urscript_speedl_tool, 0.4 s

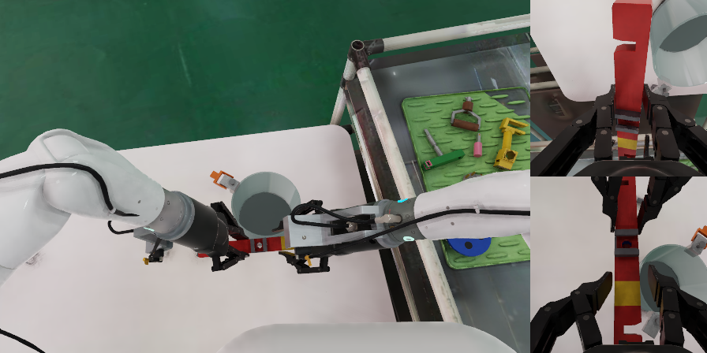R 30 767 202, -63 77 8, -8 -17 98, 38. L -42 791 198, 37 93 4, -7 -2 100, 27. Camera 1037, 0 92 40, 100 0 0

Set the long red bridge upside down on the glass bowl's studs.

speedl(in_tool([0.000, -0.001, 0.032, -0.05, 0.00, -0.07]), a=5) # right
rq_move(158) # right
speedl(in_tool([0.000, 0.000, 0.000, 0.00, 0.00, 0.00]), a=5) # left
rq_move(255) # left
